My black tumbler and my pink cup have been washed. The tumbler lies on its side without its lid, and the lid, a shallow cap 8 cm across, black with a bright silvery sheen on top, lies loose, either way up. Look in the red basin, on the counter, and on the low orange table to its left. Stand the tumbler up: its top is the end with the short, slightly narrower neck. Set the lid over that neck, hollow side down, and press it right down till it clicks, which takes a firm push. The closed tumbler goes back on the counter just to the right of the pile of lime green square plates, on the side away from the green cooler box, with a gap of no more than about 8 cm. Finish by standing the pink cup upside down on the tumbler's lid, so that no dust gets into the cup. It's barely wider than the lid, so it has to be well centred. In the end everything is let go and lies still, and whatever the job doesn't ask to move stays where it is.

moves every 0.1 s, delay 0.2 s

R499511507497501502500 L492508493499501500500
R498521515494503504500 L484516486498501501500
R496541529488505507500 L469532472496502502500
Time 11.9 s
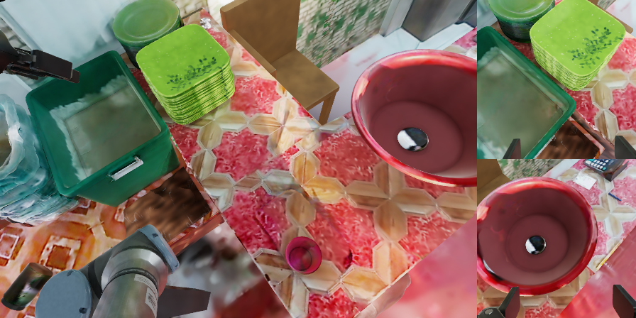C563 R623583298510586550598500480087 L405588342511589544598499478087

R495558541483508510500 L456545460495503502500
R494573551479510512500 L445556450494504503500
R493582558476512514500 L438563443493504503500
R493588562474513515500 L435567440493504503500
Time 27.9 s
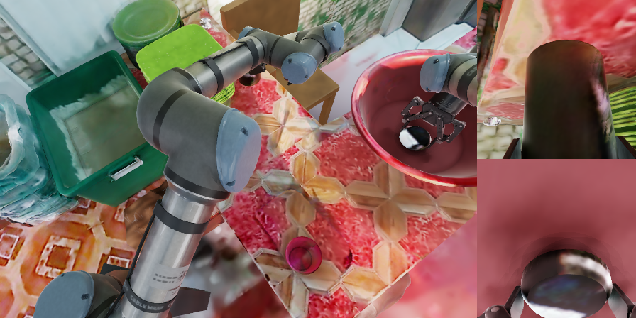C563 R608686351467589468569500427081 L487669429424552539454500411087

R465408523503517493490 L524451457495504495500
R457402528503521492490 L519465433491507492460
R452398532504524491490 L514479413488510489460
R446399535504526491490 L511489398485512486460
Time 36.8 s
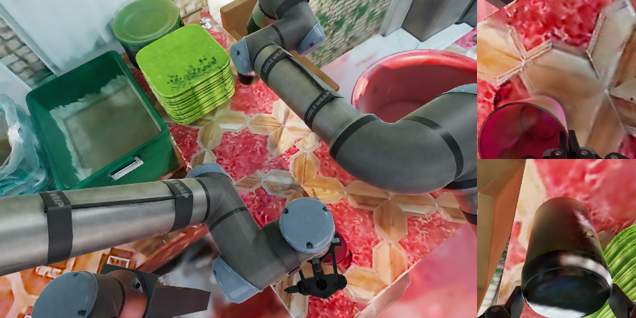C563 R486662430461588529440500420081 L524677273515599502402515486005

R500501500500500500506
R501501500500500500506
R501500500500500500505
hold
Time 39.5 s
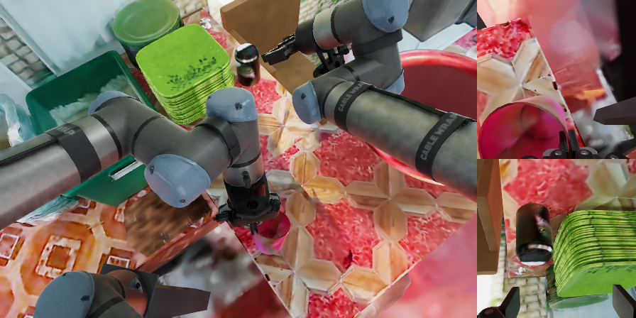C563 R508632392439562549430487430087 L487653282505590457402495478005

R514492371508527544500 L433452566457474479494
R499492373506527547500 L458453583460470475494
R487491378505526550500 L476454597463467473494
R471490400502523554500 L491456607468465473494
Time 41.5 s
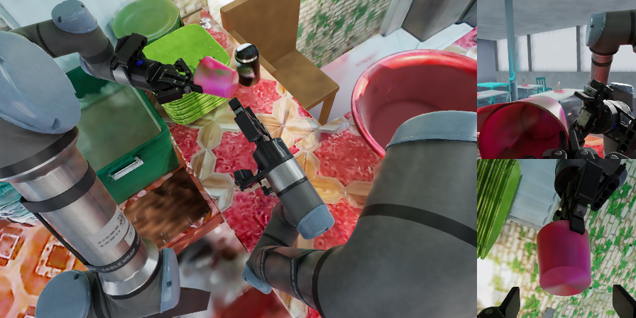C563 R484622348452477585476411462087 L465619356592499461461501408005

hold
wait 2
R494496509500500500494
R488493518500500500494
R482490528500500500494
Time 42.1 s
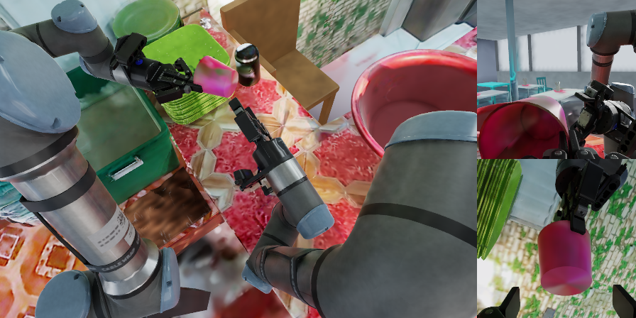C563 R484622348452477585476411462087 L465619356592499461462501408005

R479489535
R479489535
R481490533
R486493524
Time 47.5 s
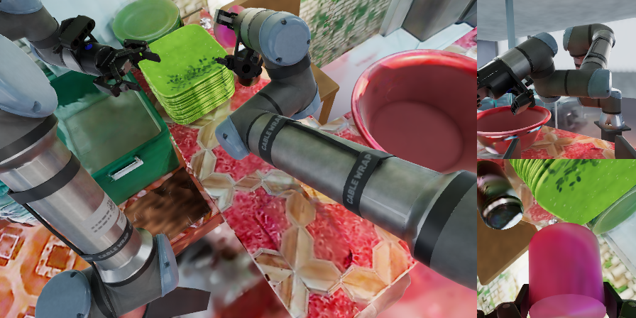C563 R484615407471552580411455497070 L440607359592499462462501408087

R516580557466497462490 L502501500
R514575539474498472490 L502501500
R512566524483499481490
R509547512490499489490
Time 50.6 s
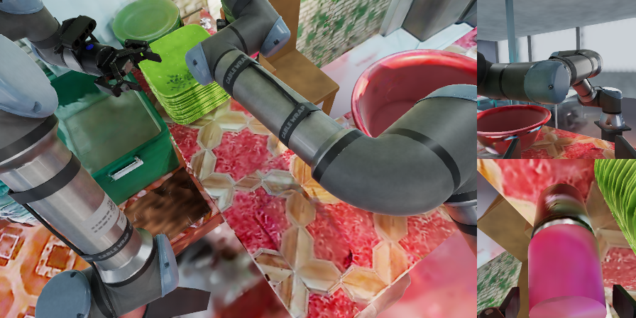C563 R488647429501586550400500503087 L441608359592499462462501408087

R499497500
R499497500
R499497500
R499497500
R499498500
R499488498
R500477496
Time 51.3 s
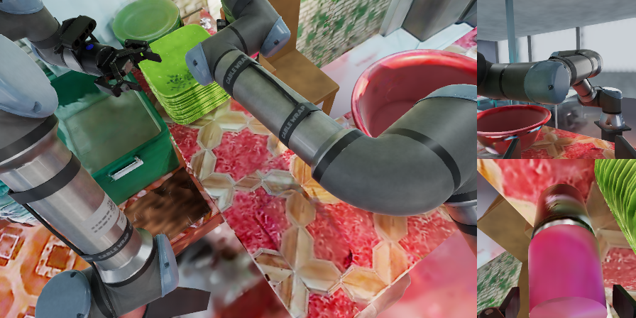C563 R488647429501586550400500503087 L441608359592499462462501408087

R501465491
R501457488
R504447479
R505440473
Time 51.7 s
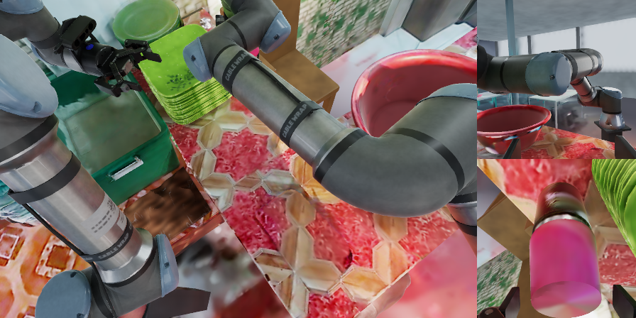C563 R488642428501586550400500503087 L441608359592499462462501408087

R507438467
R509438464
R508448468
R507457473
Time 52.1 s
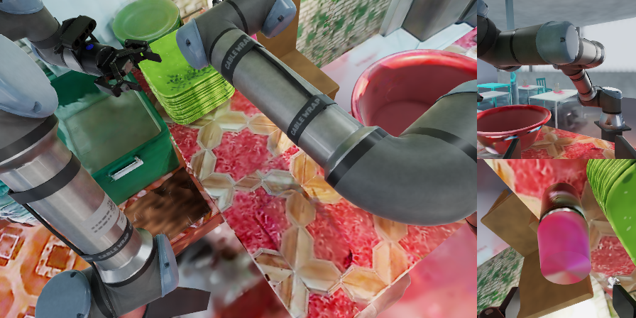C563 R489628422501586551400500503087 L441608359592499462462501408087

R505471481
R503483488
R502492493
R501498497
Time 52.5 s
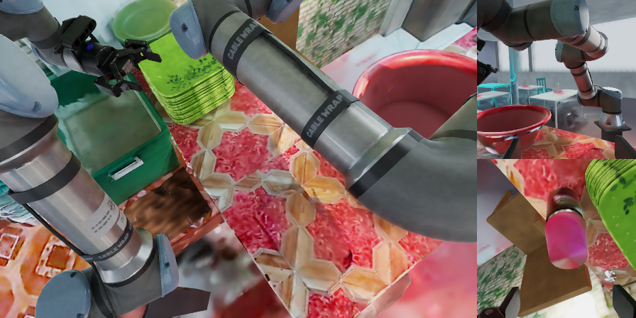C563 R491616416501586551400499503087 L441608359592499462462501408087

hold
R501502499
R500502500
hold
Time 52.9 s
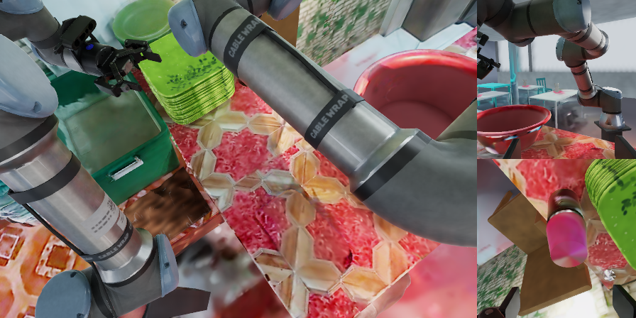C563 R491615414501586551400500503087 L441608359592499462462501408087

hold
hold
hold
hold
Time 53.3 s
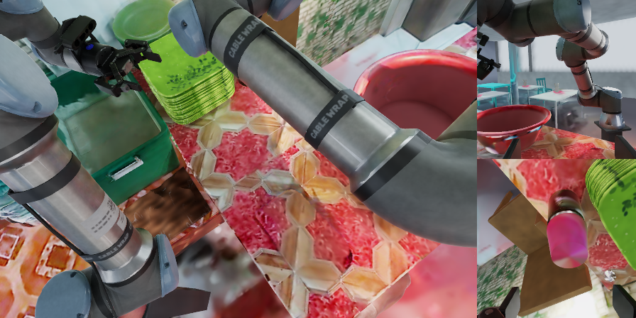C563 R491615414501586550400500503087 L441608359592499462462501408087

hold
hold
hold
hold
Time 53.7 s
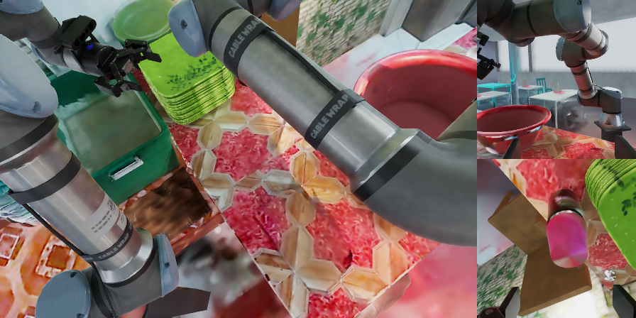C563 R491615414501586551400500503087 L441608359592499462462501408087

hold
hold
hold
hold
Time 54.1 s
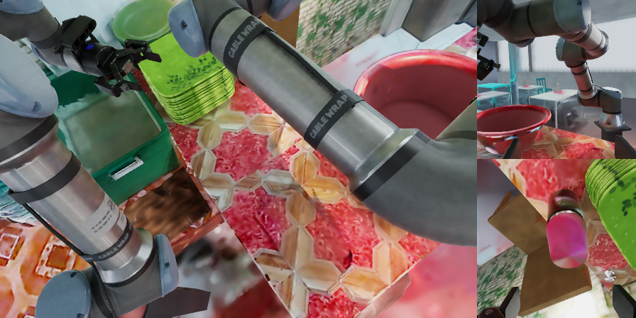C563 R491615414501586550400500503087 L441608359592499462462501408087

done
